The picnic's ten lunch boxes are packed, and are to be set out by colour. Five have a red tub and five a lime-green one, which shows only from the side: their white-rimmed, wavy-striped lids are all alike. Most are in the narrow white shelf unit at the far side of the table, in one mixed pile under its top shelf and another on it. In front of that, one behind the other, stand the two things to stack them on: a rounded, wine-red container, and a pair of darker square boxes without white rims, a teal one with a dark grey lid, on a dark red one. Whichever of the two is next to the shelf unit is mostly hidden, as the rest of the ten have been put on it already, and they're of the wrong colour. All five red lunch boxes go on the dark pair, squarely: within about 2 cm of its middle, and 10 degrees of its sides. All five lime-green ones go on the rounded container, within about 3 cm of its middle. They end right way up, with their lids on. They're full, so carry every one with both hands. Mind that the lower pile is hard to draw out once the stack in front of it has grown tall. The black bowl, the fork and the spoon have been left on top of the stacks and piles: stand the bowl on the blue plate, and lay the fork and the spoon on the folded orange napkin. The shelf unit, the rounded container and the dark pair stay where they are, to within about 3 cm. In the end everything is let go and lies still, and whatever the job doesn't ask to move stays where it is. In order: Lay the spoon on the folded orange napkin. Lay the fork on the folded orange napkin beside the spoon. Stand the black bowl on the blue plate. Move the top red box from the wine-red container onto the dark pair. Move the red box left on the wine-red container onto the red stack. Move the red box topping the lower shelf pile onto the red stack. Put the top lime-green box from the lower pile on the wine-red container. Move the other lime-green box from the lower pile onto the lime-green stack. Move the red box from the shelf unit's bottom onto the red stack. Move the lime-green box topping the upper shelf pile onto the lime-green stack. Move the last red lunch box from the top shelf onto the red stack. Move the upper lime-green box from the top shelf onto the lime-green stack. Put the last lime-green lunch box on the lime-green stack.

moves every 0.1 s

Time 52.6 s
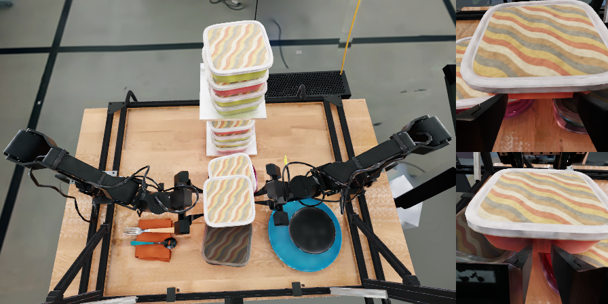C567 R519701295414551494492499600018 L482702291585552508508503400065

R497496491 L502494491
R497496491499502501500 L502495491499501499500
R496496488499503501500 L502495489499502498500
R497497486500503501500 L502496488
R497496486500503501500 L502495487500502498500
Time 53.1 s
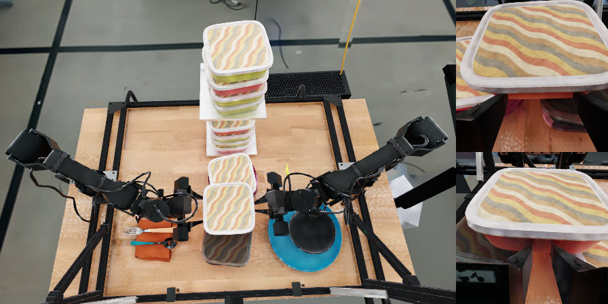C567 R519701288414552496495498600018 L482702285585552506505503400065

R496496486500503501500 L502495488499502498500
R496496486499503502500 L502495488499502499500
R497497486499503502500 L502494487499502499500
R497497491 L502495491
R496497492500502501500 L502496491499501498500
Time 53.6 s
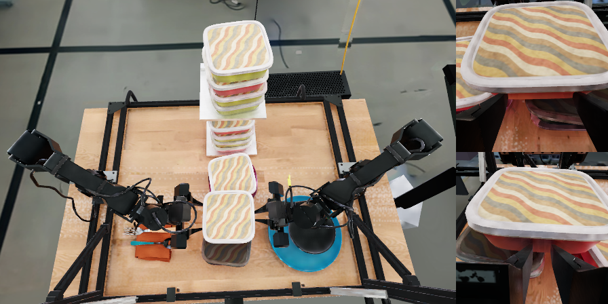C567 R519702282414551499498498600018 L481702280585552503501503400065

R497498489500503501500 L502497490500502498500
R496497487500503501500 L502495487
R496497487499504501500 L502496487499502499500
R496498487499503501500 L503495487
R497498487500503502500 L503495488499502498500
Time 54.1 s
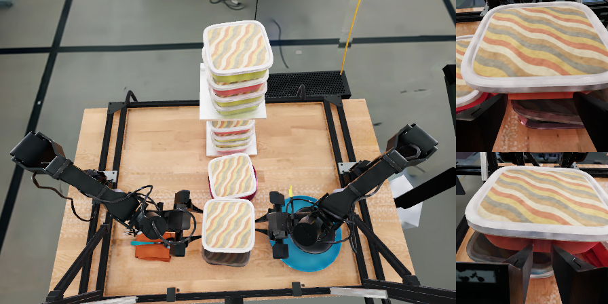C567 R519703275414551502501497600018 L481702274585552500498503400065

R496497491499503502500 L502495490
R496500493500503501500 L503498492
R496502494 L502501493499501499500
R497503493 L503501493
R497502494499503502500 L503500493
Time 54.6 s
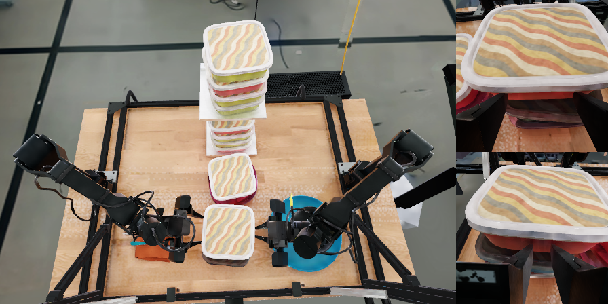C567 R519705270414551504503496600018 L481704271585552498495503400065

R496502495499503502500 L502500493499501498500
R496501495 L503499494
R496501497 L503499496
R496500498 L503499496
R497500500 L503500498
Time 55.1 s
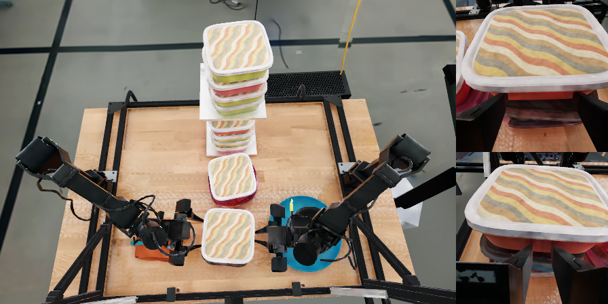C567 R519707267414551505504496600018 L481706268585552497494503400065

R497501501 L503500499
R497501501 L502500499499500499500
R497501501 L502501499
R497501501 L502501499
R497502501 L502501499
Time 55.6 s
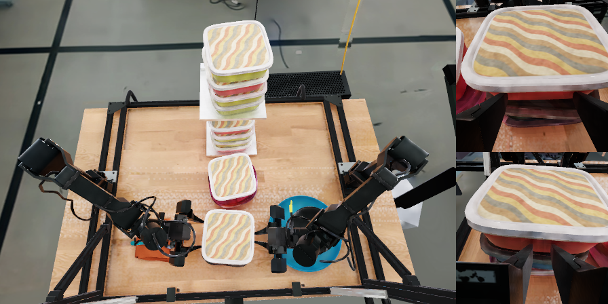C567 R519709267414550505504496600018 L481708268585552496494503400065

R497501501 L502500499
R497501500500502501500 L502500499
R497501501 L503501499
R498501500 L503501499500500499500
R498502500 L502501499
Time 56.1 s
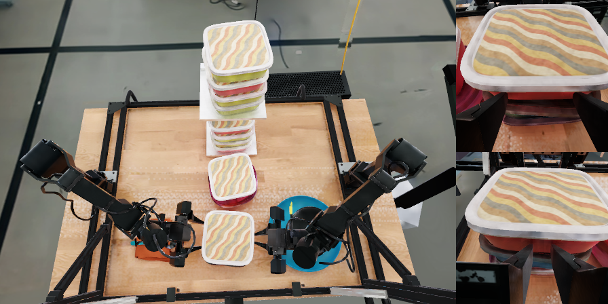C567 R519711266413550506505496600018 L481710267586551496494503400065

R497501501 L502500499
R497501501 L502499499
R498501502 L502498499
R498500502 L503498500
R498500502 L503497500
R498500502 L503498500
R497500502 L502498500
R497500501 L502499500
R498500502 L502498500
R498500502 L503497500
R498501502 L502498500
R500501501 L500499500
R502501500 L497500500
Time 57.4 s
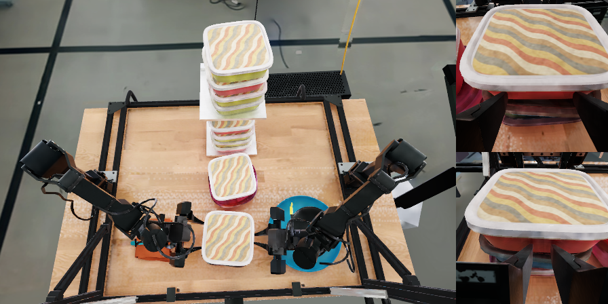C567 R519711266413549507506497600018 L481710267586551496494503400065

R508502500 L492500501
R513501499 L487500501
R515500498 L485501502
R515499498 L484501502
R510499499 L489500502
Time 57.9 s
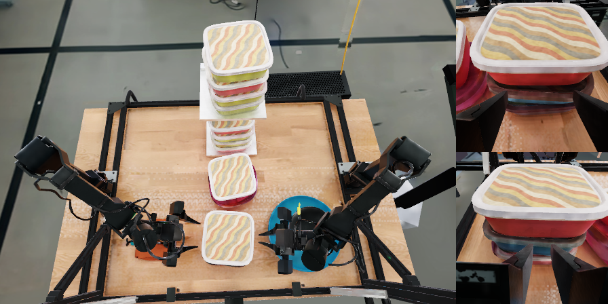C567 R524711266413549508507497600018 L476710268587550496494503400065

R510501503 L490501504
R511501506 L489502506500500499500
R513501508500499501500 L488502508500499499500
R510500505 L491501506
R506500508 L496501507500499499500
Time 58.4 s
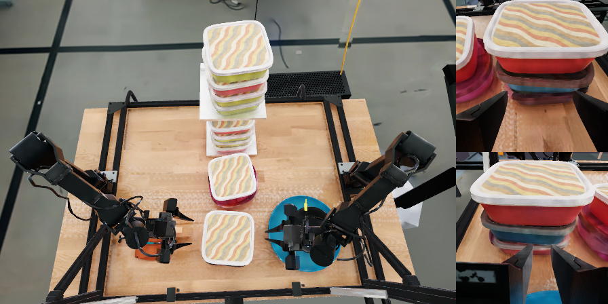C567 R530711269413548507506497600018 L471710270587549497495503400065

R504501512500499501500 L498502509500498499500
R503501515500498502500 L499503511
R503502514 L498503511500498499500
R502501513500498501500 L498503511
R502502514500498501500 L499502510500498498500
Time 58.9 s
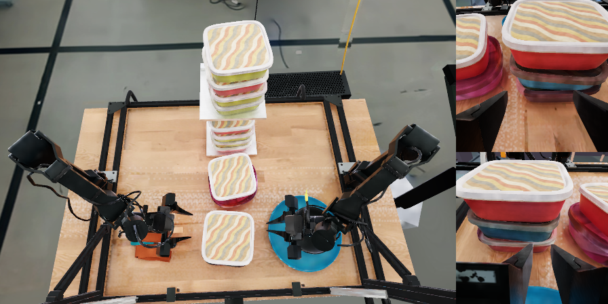C567 R531712276412547504503497600018 L470711275588547500499502400065

R502502514500498501500 L501503511
R502501514500498502500 L501503510500498499500
R502501514500498502500 L501503511500498499500
R501502515500498501500 L500503510500498499500
R501501514500498501500 L500503511500498499500
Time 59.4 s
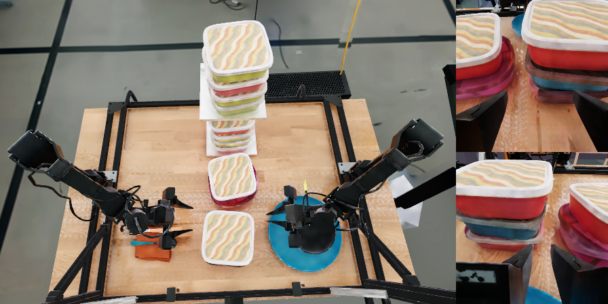C567 R532713283411545501500498600018 L470712281589545503502502400065

R502501514500497501500 L500503510500498499500
R501501509 L500502507
R500501509499499501500 L500502507500499499500
R501502512500499501500 L500503508500499499500
R501501515500498502500 L500503510500498499500
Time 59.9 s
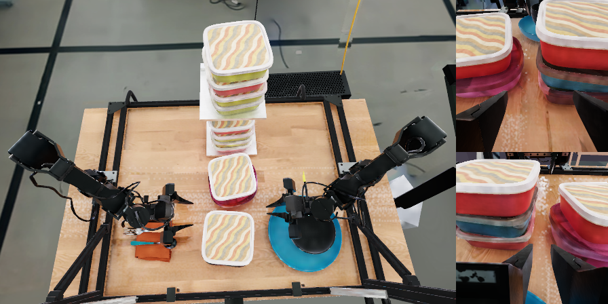C567 R532714289410543498497498600018 L470713285590543505505502400065

R502501514500497502500 L500503510
R502501515 L500503510500498499500
R501502515500498501500 L501504510
R501502514 L501503510500498498500
R501501509 L500502507
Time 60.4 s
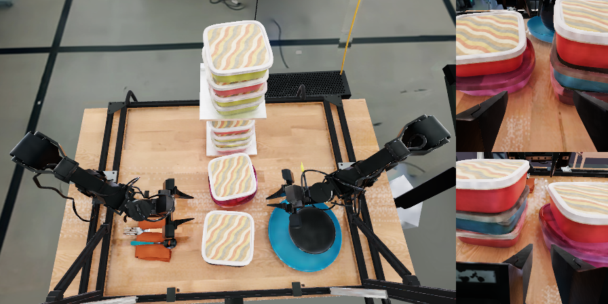C567 R532714296409542494493499600018 L470714290591541508509501400065

R501501509500498501500 L499502507
R501501512 L500503509501498500500
R501501514500498502500 L501503511501498499500
R502502514500498501500 L501503510500498499500
R501501515500498502500 L500503510500498499500
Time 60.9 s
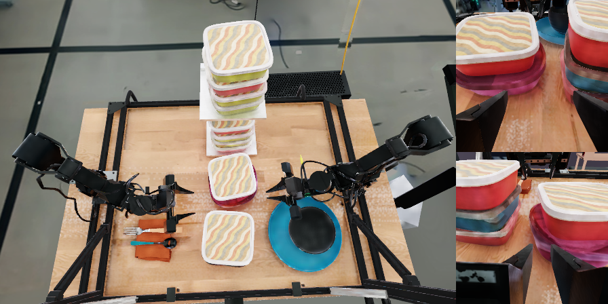C567 R533715303409540492491500600018 L470715294591540511512502401065

R501502514 L500503510
R501501515500498501500 L500503511500498499500
R501501509 L500502507
R501501509500498501500 L500502506500499499500
R501501511 L500503508501498499500
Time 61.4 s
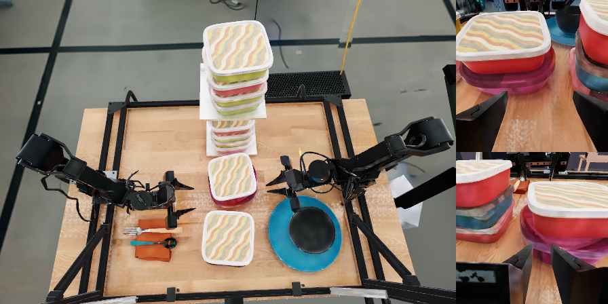C567 R533715308408539489488500599018 L470716298591539514514501401065

R501502515500498501500 L500503510
R501502513500497502500 L501503510500498499500
R501502513 L501503510
R501501510 L500503508500499499500
R501501510500499500500 L500503507
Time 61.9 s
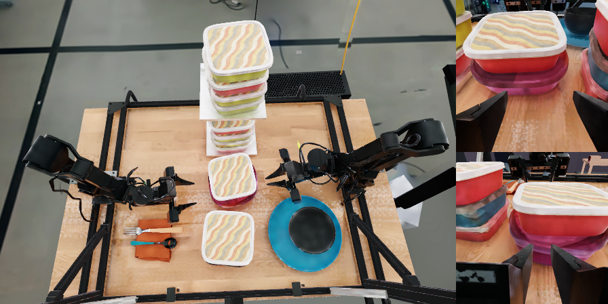C567 R533716315408536486485501599018 L471717303592536517518501402065

R501502509500498501500 L500502505501499499500
R501502508 L500502506
R500501507 L500502506
R500501506500499500500 L500502506500499500500
R500501506 L500502504
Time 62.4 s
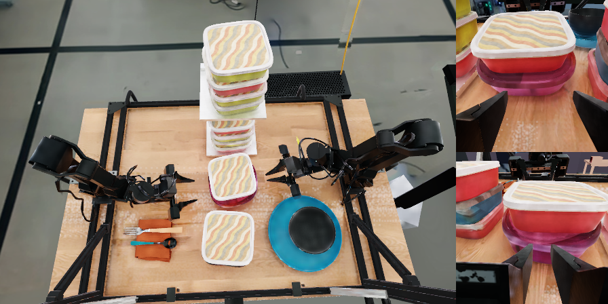C567 R534717318408536484483502599018 L471718306592535518519502402065

R500500506500499501500 L500502503
R500500505 L500501503500499499500
R500499504 L500501503
R500500504500499500500 L500501503
R499500505 L500501504
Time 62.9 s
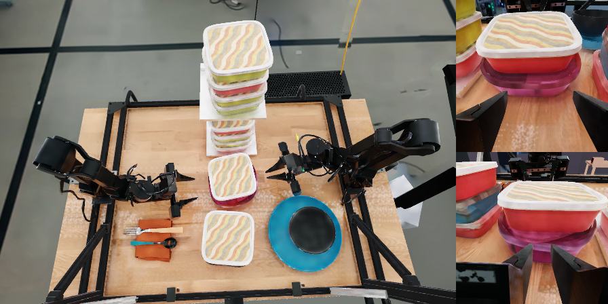C567 R534717321408535482482502598018 L471718308592535520520501402065

R499500505500499501500 L500501503500499500500
R500501504 L499501503
R500501504 L499502503
R500501505 L500502503
R501501504500499500500 L500501503500499500500
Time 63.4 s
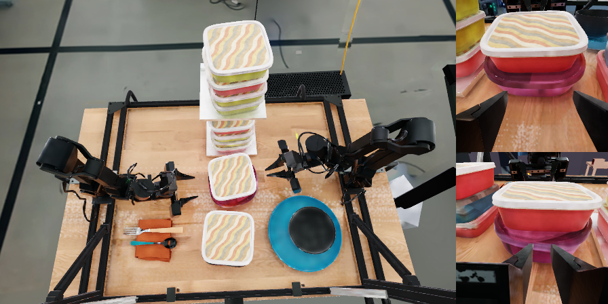C567 R534717323408534482481502598018 L471719309592534521521501402065

R500500505 L500501503
R499500503 L500501502
hold
hold
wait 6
R495500499 L505500502
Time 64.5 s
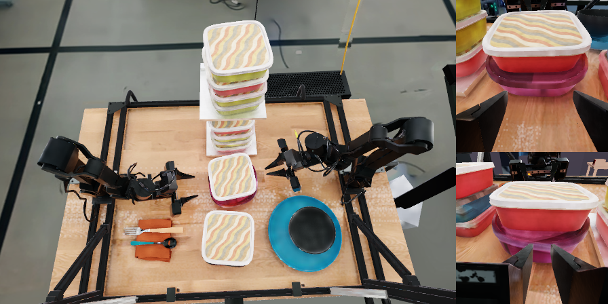C567 R533717324408534481480502598018 L471719310591534521522501403065

R490500498 L511500503
R488500498500501499500 L515500504500501501500
R488500499 L515500504
R489501499 L513500504
R489500499500501499500 L513500503500501501500
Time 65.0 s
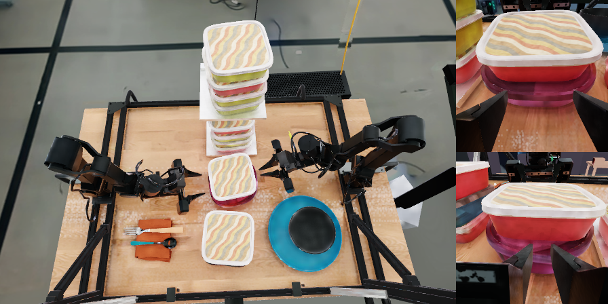C567 R528717323408535482481502598018 L477719312591536520521501402065

R488500498 L514500503
R487500498 L515500503500502501500
R487500499500501499500 L515499504
R490501499 L513499504
R492499499 L510497502
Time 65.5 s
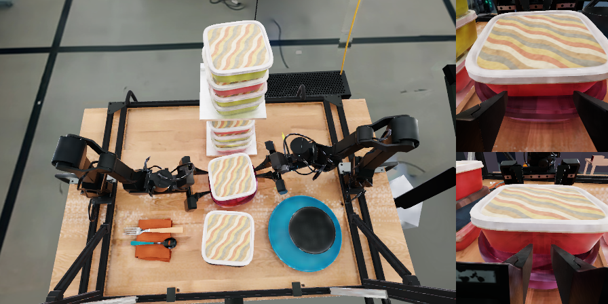C567 R522718322408536483483501598018 L484720314591537518519501402065

R494496500 L507495501
R497482498 L503481499
R499469497 L502468497
R499456489500502500500 L500454491500502499500
R499450483500503501500 L499448485500503499500
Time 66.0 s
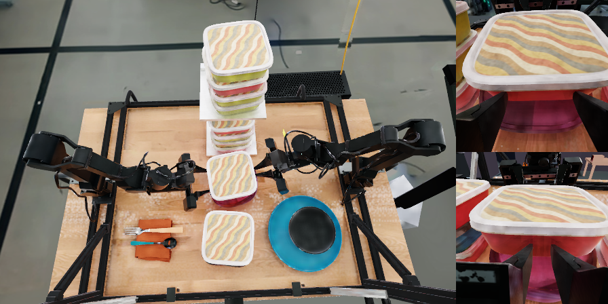C567 R521705319409538485484501599018 L484708312590539517517502402065

R499452482500503502500 L499450484500503498500
R499459486 L499456487500502497500
R499477492 L500474493
R499491498 L502488497
L502495500
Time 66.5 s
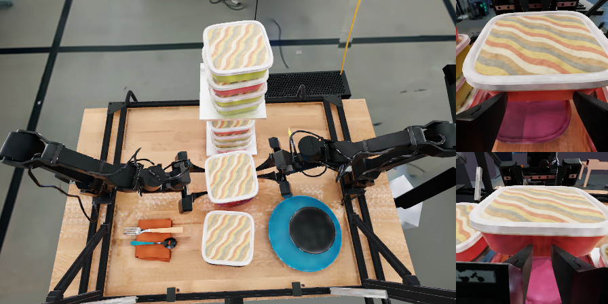C567 R521693314408537486486501599018 L484695308591538515515502401065

L502495500
R499498500 L502495500
R499498500 L502496499
R499498500 L502495499
L502495500
R499498494500501501500 L502495495
R498498488 L501495489500501498500
R498498485500502502500 L501494486499502498500
R498499486500503502500 L500495487499502498500
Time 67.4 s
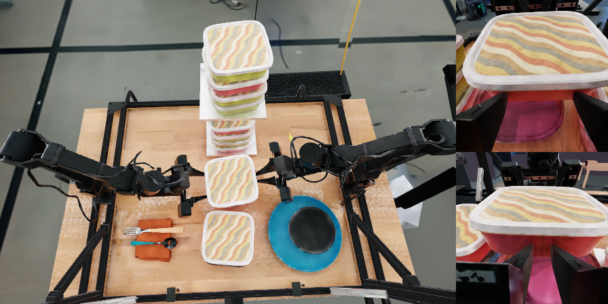C567 R521693309407536488487500599018 L484695304592538513514502401065

R498499487 L501495488500502498500
R498499487500502501500 L500495488500502498500
R498499486500502501500 L501494488500502497500
R498499486499503501500 L501494487499502497500
R498499486 L500496488
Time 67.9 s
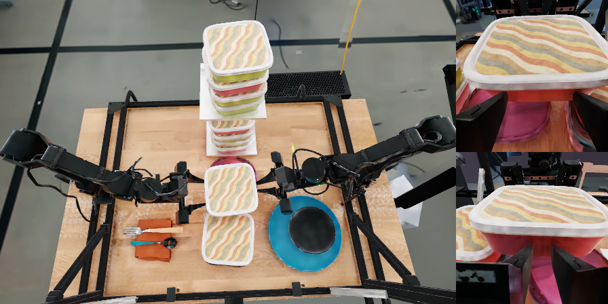C567 R520694302407535491491500600018 L483695298593536510510503401065

R497498486500502502500 L500495487499502498500
R498499486 L501495487
R498499486500502502500 L501495488500502498500
R498498491 L501494491
R498498491499502501500 L501495492
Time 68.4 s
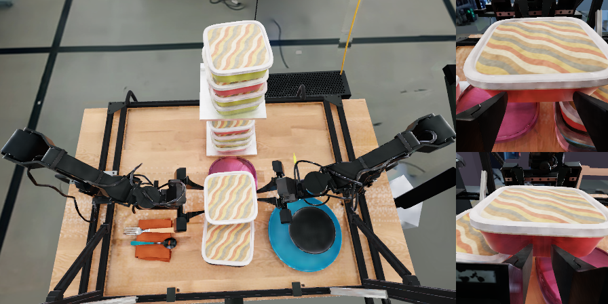C567 R520694296406533494493499600018 L483695292593535508507503400065

R497498489500503501500 L501495489499501498500
R497498487500503501500 L501495487499502497500
R498499487500503501500 L501495487499502497500
R497498487500502502500 L500495487
R497499487500502502500 L500495487499502498500
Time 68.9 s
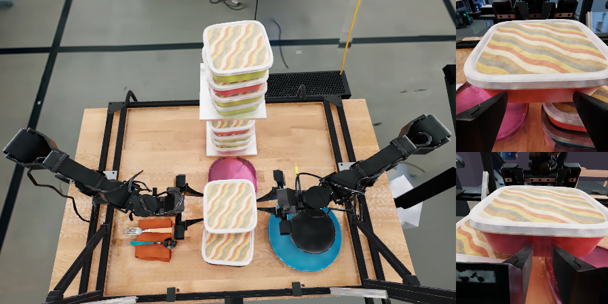C567 R520694289405532497496498600018 L482695287594533505504503400065

R497498486499503501500 L501495487499502498500
R498498491 L502496492
R498498491499502501500 L501495491500501498500
R497499490500502502500 L501495489
R497499487500502502500 L501495487499502498500
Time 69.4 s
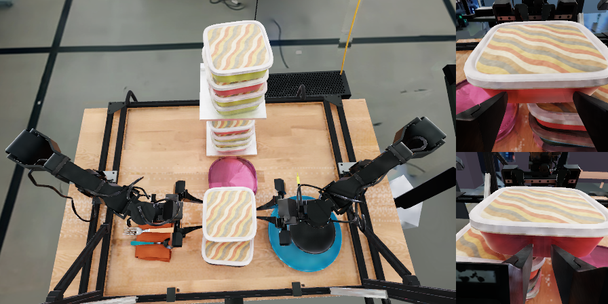C567 R519695282405531500499497600018 L482695281595532502501503400065

R497498487500503502500 L501494487499502498500
R497498486499503501500 L501494488499502498500
R497498487499503501500 L501494487499502497500
R497498489 L501495488499501497500
R497499492 L502495491
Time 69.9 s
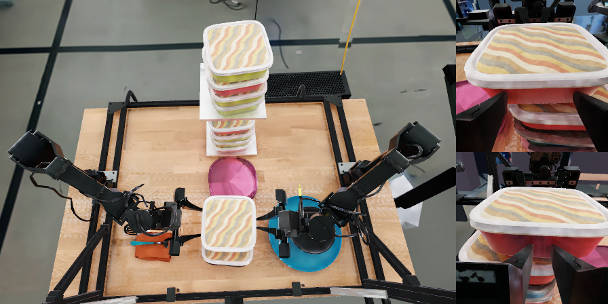C567 R519695275405530502502497600018 L482695275595531499498504400065

R497499493500502502500 L502495492499501499500
R497500493500502502500 L502495493
R497499492 L502495492499501498500
R497499494499502501500 L501496492
R497499494 L501496493499501498500
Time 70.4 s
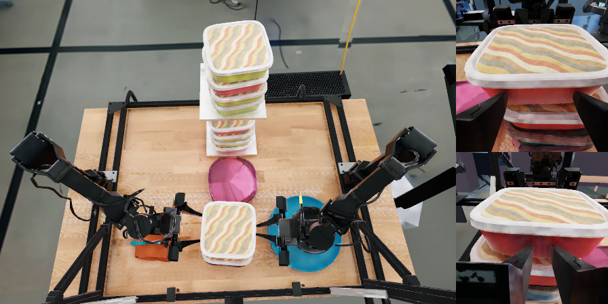C567 R519695271404528504503497600018 L481695271595530497496504400065

R497499496500503501500 L502496494
R498499496 L502496495
R498499497 L502496495
R498500498 L502496495499500498500
R497499497 L502496496
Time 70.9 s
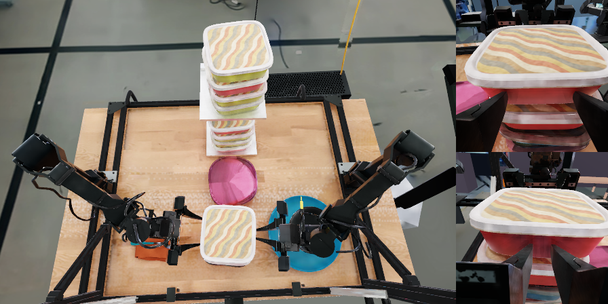C567 R519696268404528505504496600018 L481695269596529496495504400065

R497499498499502501500 L502496497
R498500499 L502497497499501499500
R498501501 L502499498
R498502501 L502500499
R498503501 L502500499
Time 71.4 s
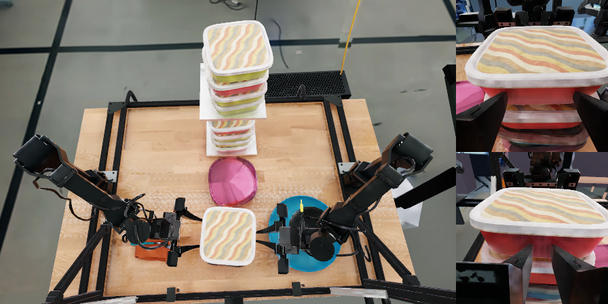C567 R519697267404527506505497600018 L481696268596529495494503400065

R498503500 L502500499
R498504500 L501501498
R498503501 L502500499
R499502501 L502500499
R498501501 L502498499
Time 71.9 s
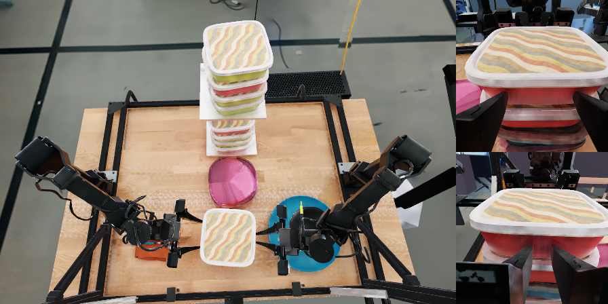C567 R519698266404526506506497600018 L481697267596528495494503400065

R498500502 L502498500
R498500503 L501498500
R498500503 L501498500
R498501503 L502498500
R498501503 L502498500
R499501502 L502498500
R498501503 L502498500
R500500502 L500498500
R503501501 L497498500
R507498500 L493496501
R512496500 L488494501
R514494499 L486493502
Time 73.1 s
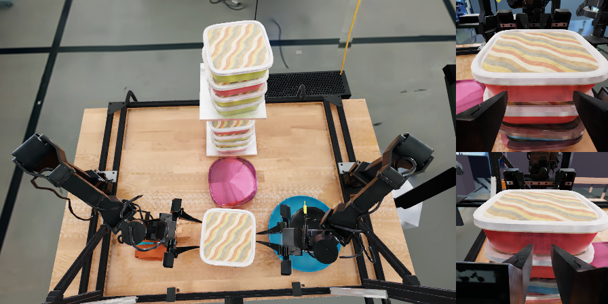C567 R521697266404526507507497600018 L478696267596528495494503400065

R514494499 L487493502
R512494499 L489494501
R511495503 L490495504
R511495505 L489494507
R512495506 L489493508
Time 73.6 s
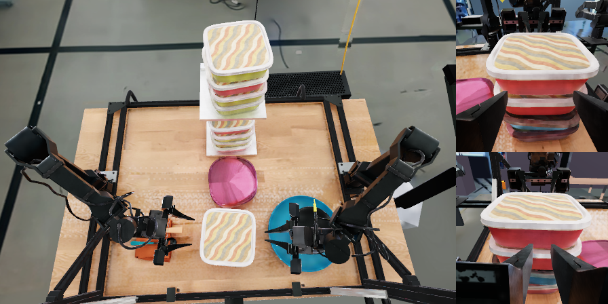C567 R527694267404526507507497600018 L472693269596527495494503400065

R510496505 L492495506
R506498509 L496497508
R503500513 L498498512
R502501515 L499499514500499500500
R503500515500499500500 L499499514
